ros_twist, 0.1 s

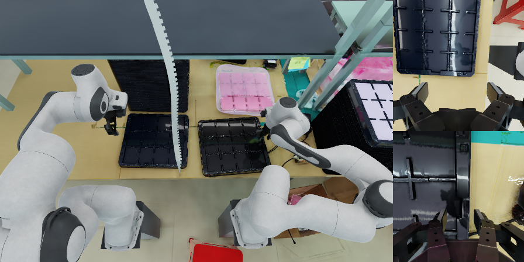R 388 -431 77, 0 1 -100, 7 -100 -1, 40. L 332 299 320, -1 -2 -100, -100 -1 1, 85. Camera -156 -26 1135, 49 -2 -87, -2 -100 1

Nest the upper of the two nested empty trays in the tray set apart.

right_twist: {linear: {x: 0.002, y: 0.002, z: -0.059}, angular: {x: 0.00, y: 0.00, z: 0.00}}
right_gripper: {position: 0.040}
left_twist: {linear: {x: 0.000, y: 0.000, z: 0.000}, angular: {x: 0.00, y: 0.00, z: 0.00}}
left_gripper: {position: 0.085}
